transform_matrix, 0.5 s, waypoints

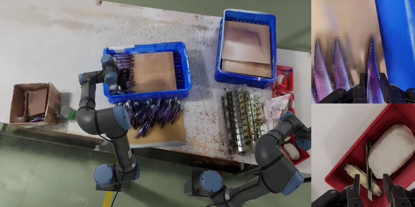R 293 -883 92, 0 1 -100, -95 31 0, 35. L 592 254 97, -22 -30 -93, -97 -1 23, 24. Camera -122 2 1629, 38 2 -93, 6 -100 0
right matrix: -0.312 -0.950 0.001 0.293 -0.950 0.312 0.006 -0.883 -0.006 0.001 -1.000 0.092; gripper: 0.035
left matrix: 0.075 -0.973 -0.218 0.592 -0.954 -0.006 -0.299 0.254 0.290 0.231 -0.929 0.097; gripper: 0.024

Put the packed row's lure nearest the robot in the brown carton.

left matrix: 0.071 -0.976 -0.206 0.593 -0.964 -0.014 -0.266 0.253 0.256 0.217 -0.942 0.115; gripper: 0.000
